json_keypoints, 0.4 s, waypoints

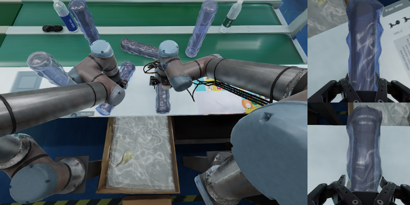R 447 -89 38, 0 -1 -100, 0 100 -1, 88. L 457 172 31, 0 1 -100, 40 92 1, 63. Camera 76 -8 743, 36 -4 -93, -3 -100 3
{"right": {"points": [447.4, -88.5, 157.7, 447.1, -142.8, 38.0, 447.5, -35.3, 37.5]}, "left": {"points": [457.1, 171.0, 151.5, 473.5, 209.8, 31.7, 440.5, 133.7, 31.2]}}

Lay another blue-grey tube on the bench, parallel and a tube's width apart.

{"right": {"points": [448.3, -87.9, 190.3, 448.2, -142.2, 70.5, 448.6, -34.6, 70.1]}, "left": {"points": [457.9, 170.2, 169.4, 466.6, 189.9, 49.5, 449.8, 151.3, 49.3]}}
